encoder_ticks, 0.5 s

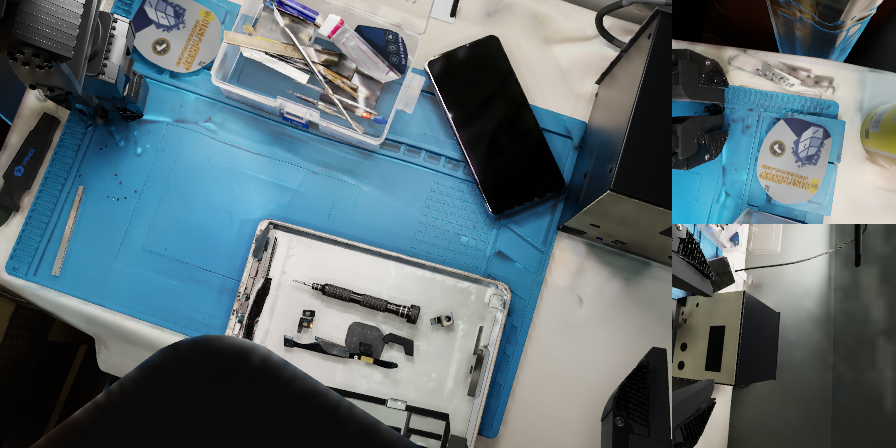R joints 72 -8 -7 -149 -7 -2 4, 268 -226 211, 95 14 -27, 15 -99 2, 82. L joints -89 61 -122 -104 145 26 56, 341 307 26, -2 11 -99, 14 -98 -11, 13. Camera 154 16 838, 17 6 -98, 31 -95 0
2866,1952,1973,348,1967,2025,2097,82,1037,2746,665,866,3695,2347,2685,13

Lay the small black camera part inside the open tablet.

2866,1952,1973,348,1967,2025,2097,82,1022,2743,673,810,3704,2350,2714,11
